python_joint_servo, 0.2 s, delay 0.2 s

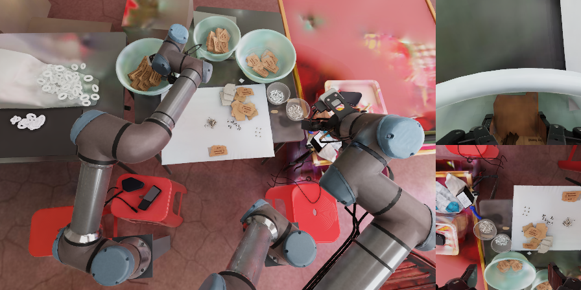R joints 45 -128 111 -94 -70 -41, 373 -357 433, 49 0 -87, -1 100 0, 88. L joints 65 -34 52 -103 -71 -103, 822 161 41, 7 34 -94, -98 22 0, 57. Camera 108 -6 1108, 29 -6 -95, -8 -100 4
right.servo_j([0.788, -2.226, 1.935, -1.646, -1.220, -0.717])
right.gripper.move(0.088)
left.servo_j([1.129, -0.589, 0.899, -1.795, -1.238, -1.793])
left.gripper.move(0.057)

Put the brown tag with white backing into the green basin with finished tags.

left.servo_j([1.130, -0.621, 0.873, -1.738, -1.240, -1.789])
left.gripper.move(0.072)
